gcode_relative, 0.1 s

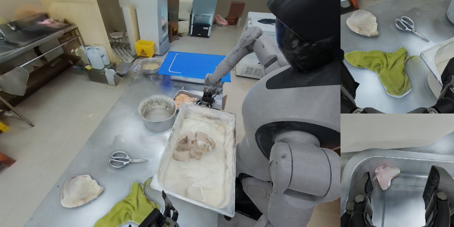R 304 -186 39, 5 78 -63, 100 -2 5, 76. L 352 449 234, 89 -36 -29, -37 -93 2, 121. Camera 252 495 773, 25 -62 -75, -93 -38 0

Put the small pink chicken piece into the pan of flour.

T1 G91 G1 X-0.2 Y0.1 Z-2.6 A0.0 B0.0 C0.0 S74.2
